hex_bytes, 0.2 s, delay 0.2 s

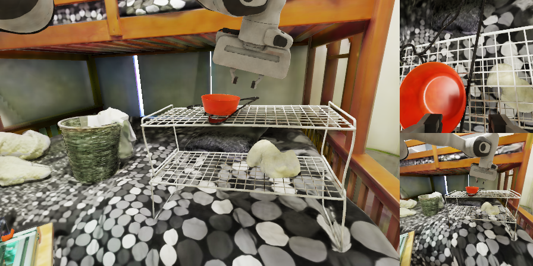R 126 45 617, -17 94 30, 93 25 -28, 42. Camera 491, -1 30 95, 100 4 0

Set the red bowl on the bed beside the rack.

8017FB8C6800800800713
